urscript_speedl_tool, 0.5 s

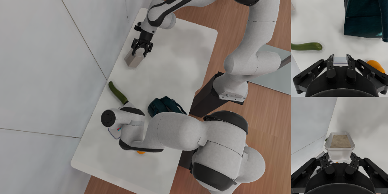R -43 1063 575, -37 64 -68, 76 63 18, 73. L -89 1074 184, 19 97 17, 66 0 -75, 43. Camera 1171, 0 96 28, 100 0 0

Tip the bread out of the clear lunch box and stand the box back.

speedl(in_tool([0.000, -0.003, 0.000, 0.02, -0.02, 1.03]), a=5) # right
rq_move(156) # right
speedl(in_tool([-0.016, 0.002, 0.058, 0.00, 0.00, 0.00]), a=5) # left
rq_move(227) # left
